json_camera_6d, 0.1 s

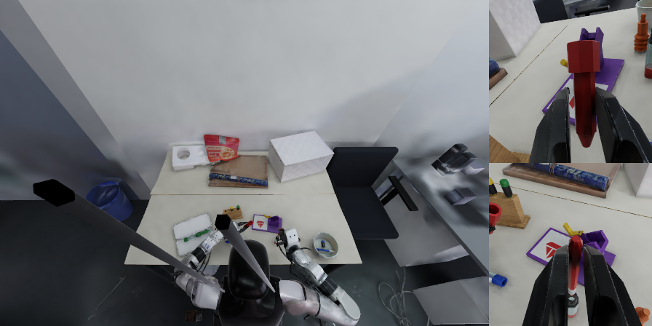R 168 317 859, -32 -43 84, 94 -25 23, 7. L 12 318 941, 90 -22 38, 38 81 -44, 14. Camera 1019, 0 -66 -75
{"right": {"position": [0.168, 0.317, 0.859], "rotation": [-0.106, -0.867, -0.487, 0.941, -0.246, 0.233], "gripper": 0.007}, "left": {"position": [0.012, 0.318, 0.941], "rotation": [0.208, -0.539, -0.816, 0.383, 0.813, -0.439], "gripper": 0.014}}

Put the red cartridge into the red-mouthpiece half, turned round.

{"right": {"position": [0.168, 0.323, 0.866], "rotation": [-0.105, -0.867, -0.487, 0.942, -0.244, 0.232], "gripper": 0.000}, "left": {"position": [0.012, 0.318, 0.941], "rotation": [0.208, -0.539, -0.816, 0.383, 0.813, -0.439], "gripper": 0.000}}
